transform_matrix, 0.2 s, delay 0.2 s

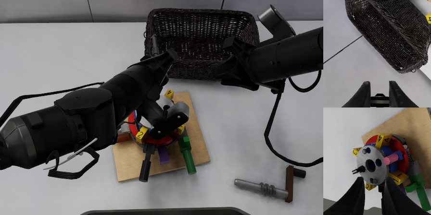R 317 -110 243, 28 60 -75, -16 -74 -66, 19. L 327 7 250, 75 -38 -55, -17 68 -71, 14. Camera -9 9 698, 50 -1 -87, -1 -100 1
right matrix: 0.946 -0.159 0.282 0.317 -0.303 -0.738 0.603 -0.110 0.113 -0.656 -0.746 0.243; gripper: 0.019
left matrix: -0.643 -0.173 0.746 0.327 -0.626 0.681 -0.381 0.007 -0.442 -0.712 -0.546 0.250; gripper: 0.014

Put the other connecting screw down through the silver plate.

right matrix: 0.925 -0.185 0.332 0.288 -0.345 -0.777 0.527 -0.144 0.160 -0.602 -0.782 0.212; gripper: 0.020
left matrix: -0.562 -0.389 0.730 0.340 -0.782 0.536 -0.317 0.024 -0.268 -0.750 -0.605 0.255; gripper: 0.000
